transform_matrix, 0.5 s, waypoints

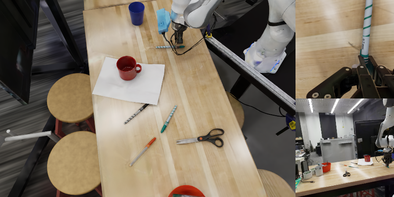R 258 -320 14, 6 8 -100, -65 -75 -10, 12. Camera 863 129 896, -30 -33 -89, -74 67 0
matrix: 0.755 -0.653 0.060 0.258 -0.655 -0.751 0.078 -0.320 -0.006 -0.098 -0.995 0.014; gripper: 0.012

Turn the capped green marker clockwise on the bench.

matrix: 0.733 -0.676 0.076 0.260 -0.680 -0.728 0.087 -0.314 -0.004 -0.116 -0.993 0.015; gripper: 0.000
